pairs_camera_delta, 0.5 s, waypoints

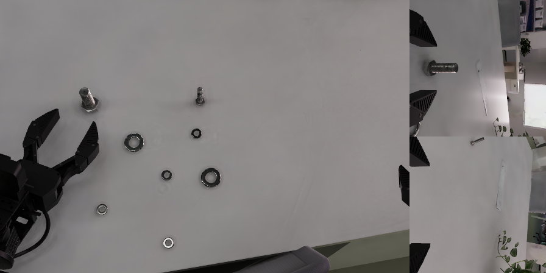R 348 23 921, -36 -52 78, 90 -41 14, 108. L -235 -27 1055, 33 -75 58, 94 32 -11, 68. Camera 1033, 0 -33 -94

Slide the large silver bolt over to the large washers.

L: position x=+10 y=-24 z=+21 rotation rx=+0.1 ry=+0.0 rz=+0.0 grip=-6
